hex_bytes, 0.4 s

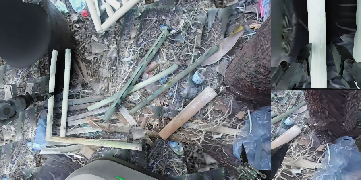R 200 641 -99, -2 60 80, 100 3 1, 101. L -711 816 95, 1 95 31, 100 0 -4, 29. Camera 851, -28 95 11, 96 28 0

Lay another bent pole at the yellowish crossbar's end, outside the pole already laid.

8008008008008008000007F08058D8800800800FFF
